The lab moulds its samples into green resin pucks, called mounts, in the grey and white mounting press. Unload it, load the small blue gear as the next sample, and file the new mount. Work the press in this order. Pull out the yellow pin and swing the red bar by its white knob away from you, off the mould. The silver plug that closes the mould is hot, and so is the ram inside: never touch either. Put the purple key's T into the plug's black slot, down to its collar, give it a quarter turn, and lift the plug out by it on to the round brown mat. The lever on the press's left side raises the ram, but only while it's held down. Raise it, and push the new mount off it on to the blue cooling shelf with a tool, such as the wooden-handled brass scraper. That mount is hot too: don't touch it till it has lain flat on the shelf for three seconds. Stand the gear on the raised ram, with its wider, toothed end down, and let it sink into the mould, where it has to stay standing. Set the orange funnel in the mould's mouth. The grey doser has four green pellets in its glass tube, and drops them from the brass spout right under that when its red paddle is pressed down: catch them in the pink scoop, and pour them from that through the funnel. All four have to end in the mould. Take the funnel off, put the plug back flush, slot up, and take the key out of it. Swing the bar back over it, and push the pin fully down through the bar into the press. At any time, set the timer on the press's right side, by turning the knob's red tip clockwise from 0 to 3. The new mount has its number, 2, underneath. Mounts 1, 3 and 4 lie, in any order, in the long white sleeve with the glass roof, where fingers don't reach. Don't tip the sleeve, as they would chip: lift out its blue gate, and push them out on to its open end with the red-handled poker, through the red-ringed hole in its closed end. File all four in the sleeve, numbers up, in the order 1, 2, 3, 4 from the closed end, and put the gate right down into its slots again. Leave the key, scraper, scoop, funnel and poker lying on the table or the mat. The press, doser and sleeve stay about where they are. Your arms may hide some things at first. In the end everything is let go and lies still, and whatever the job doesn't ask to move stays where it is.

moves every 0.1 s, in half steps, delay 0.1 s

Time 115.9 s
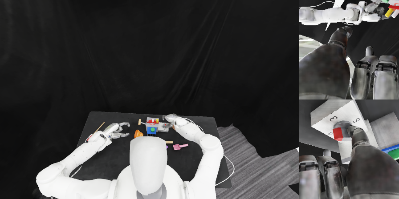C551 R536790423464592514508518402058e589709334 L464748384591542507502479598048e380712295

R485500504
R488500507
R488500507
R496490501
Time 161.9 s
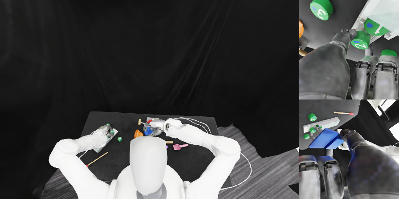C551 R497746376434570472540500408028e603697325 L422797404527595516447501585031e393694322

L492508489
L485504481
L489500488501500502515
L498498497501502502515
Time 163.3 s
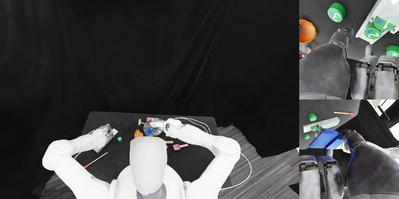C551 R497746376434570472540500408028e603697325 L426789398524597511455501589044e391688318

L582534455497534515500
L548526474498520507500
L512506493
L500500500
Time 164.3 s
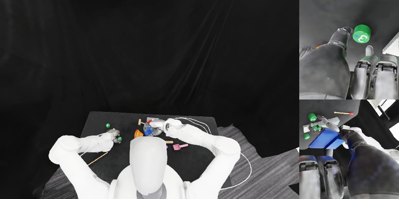C551 R497746376434570472540500408028e603697325 L439798391516599505473499596045e396689325

L500516500
L500512500
L501504502500502500474
L502500499500502500474
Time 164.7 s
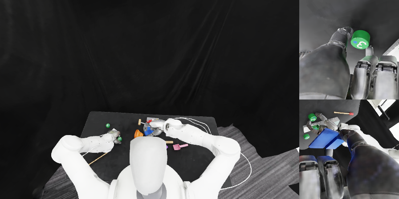C551 R497746376434570472540500408028e603697325 L439800391516599505474499596032e398690326

L500500500500500500490e508492507
L500500500500500500492e508494507
L500500500500500500492
L500500500500500500492
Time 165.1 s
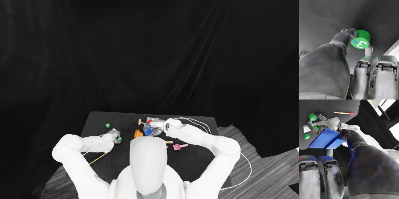C551 R497746376434570472540500408028e603697325 L439800391516599505474499596031e398689327

hold
hold
L500478500
L500456500
L480446530500492500490
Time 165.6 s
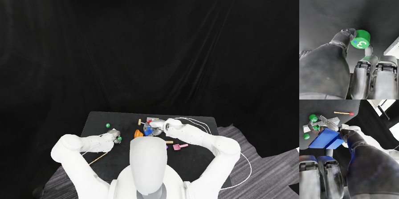C551 R497746376434570472540500408028e603697325 L439797391516599505474500597031e398688326

L458444557500484500490
L451466568500480500490
L452490569500480500490
L463512554500484500490
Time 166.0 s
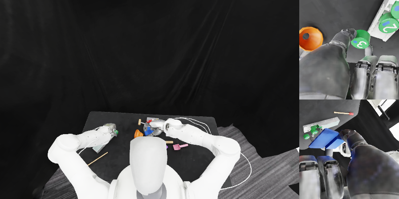C551 R497746376434570472540500408028e603697325 L429788404515599507461499592031e397686325

L472526542500488500490
L486536521500494500490
L498538504
L502522499
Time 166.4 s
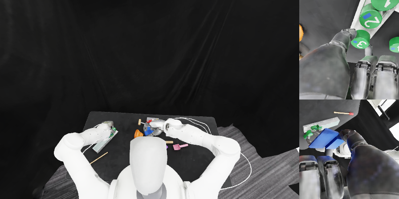C551 R497746376434570472540500408028e603697325 L425795410515599508456499590031e400690328

L503506500
hold
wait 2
L500504500498500501490
L498508501
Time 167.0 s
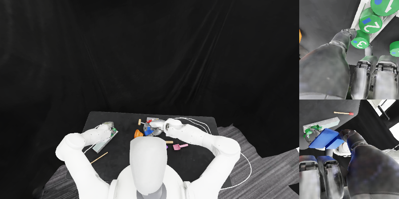C551 R497746376434570472540500408028e603697325 L426796410514599508456499590031e401692329

L498510497497500502490
L496510495
L490506487
L485502481
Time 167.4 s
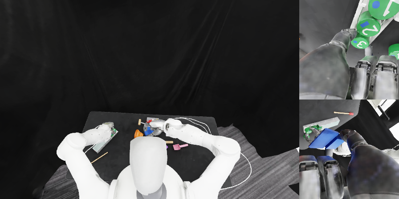C551 R497746376434570472540500408028e603697325 L425798409513599506456500590031e401692329

L484498479
L484498479
L483500481
L484500479
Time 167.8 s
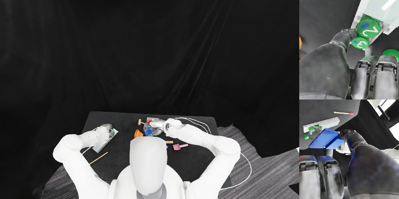C551 R497746376434570472540500408028e603697325 L421798404513599506456500590031e398691327

L492500489498500501515
L496498498498500501515
L500498500500500500510
hold
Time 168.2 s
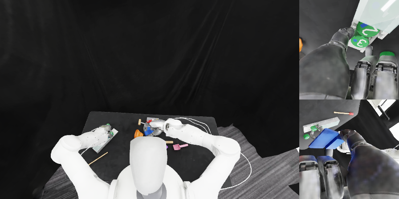C551 R497746376434570472540500408028e603697325 L420798402513599506456501590040e397690325

hold
hold
L495470504
L492440509502498499500
L474448548509488488505
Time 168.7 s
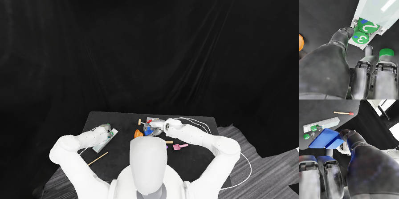C551 R497746376434570472540500408028e603697325 L419791403514599506455500589041e396689325

L459468582514480482505
L452508585515478481500
L449540582517478479500
L470532540509488488500
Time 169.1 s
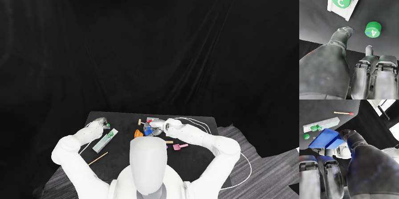C551 R497746376434570472540500408028e603697325 L409791422526594522441498581045e397694326

L495512506
hold
hold
hold
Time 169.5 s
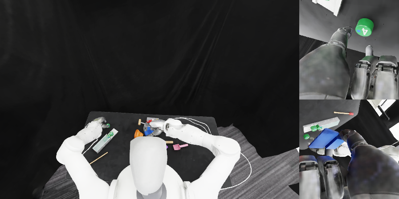C551 R497746376434570472540500408028e603697325 L408793422526594522440498580045e399699327

hold
L504518502496486498500
L507536502493474498500
L507534502497484500500
L504526502
L501518502
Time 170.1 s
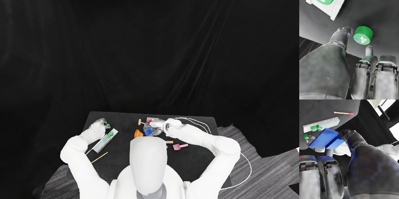C551 R497746376434570472540500408028e603697325 L409799423525594523432500573045e402702329

L501510502
L500504500500498500474
L500500500500498500474
L500500500500500500492
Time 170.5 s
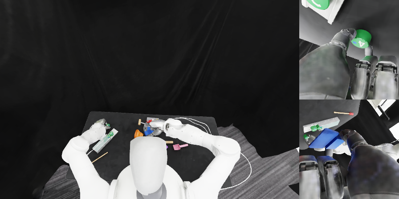C551 R497746376434570472540500408028e603697325 L409800423524594523431500572031e403703330

L500500500500500500492
L500500500500500500492
hold
L503472498
L506444495
L537440472500506500490
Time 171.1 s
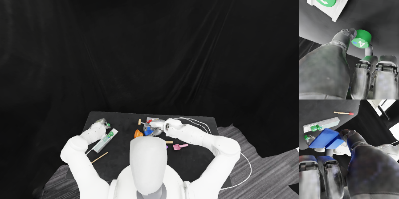C551 R497746376434570472540500408028e603697325 L410797422525594523431501572031e401700329

L570446444500512500490
L570480444503512500490
L562514450503512500490
L535534471500506500490
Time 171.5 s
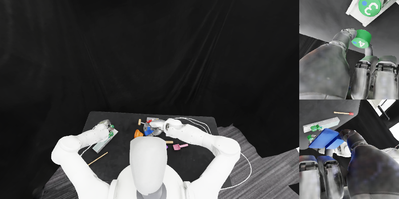C551 R497746376434570472540500408028e603697325 L423790412526594521437500578031e397692325

L510540493
L502526499
L502508499
hold
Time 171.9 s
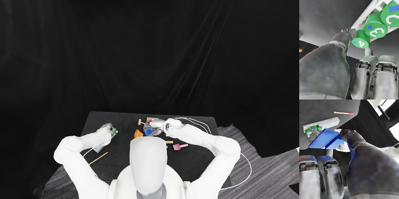C551 R497746376434570472540500408028e603697325 L426796409527594520438500579031e398695326

hold
L500504500503502500490
L500510500504502502490
L496510495
L494508492504500502490
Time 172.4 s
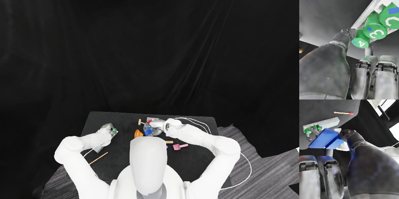C551 R497746376434570472540500408028e603697325 L426797409526594522439498579031e398695326

L488504484
L484502479
L481500479
L483500478
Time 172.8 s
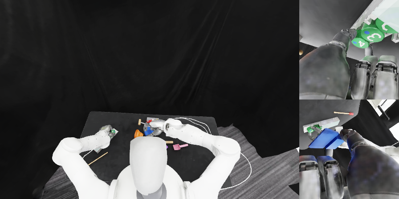C551 R497746376434570472540500408028e603697325 L423798406526594523439497579031e396695325

L483500478
L483500478e491488492
L490498487500500500515e499488498
L497498500500500500515
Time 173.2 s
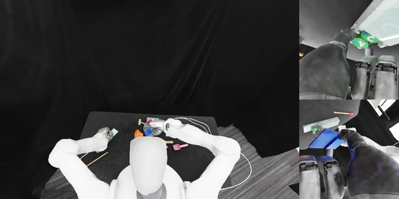C551 R497746376434570472540500408028e603697325 L420798401525594523439497579032e394694322

L501498502500500500510
hold
hold
hold
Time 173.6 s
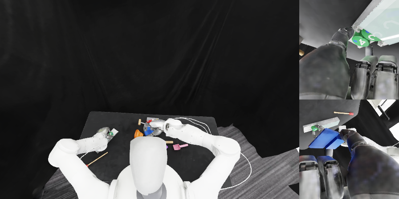C551 R497746376434570472540500408028e603697325 L420798402525594523439497579041e393692322

hold
L499470496500504500500
L501438494498506501500
L522466503497528500500
L546506505496550498500
L533534500496534498500
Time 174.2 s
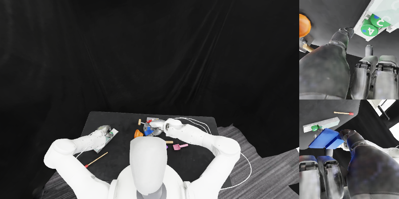C551 R497746376434570472540500408028e603697325 L423791401529594518452499588041e392689320

L512544499497512500500
L498536491
L492522486
L485510481
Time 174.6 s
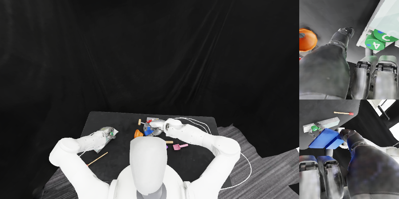C551 R497746376434570472540500408028e603697325 L426799400531594513461500592041e394693323

L483502478
L481498479
L480498477
L482500476
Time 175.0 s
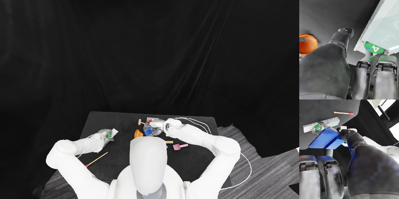C551 R497746376434570472540500408028e603697325 L422799395531594513461501592041e392693320

L483500478
L483498478
L483498478
L487500483
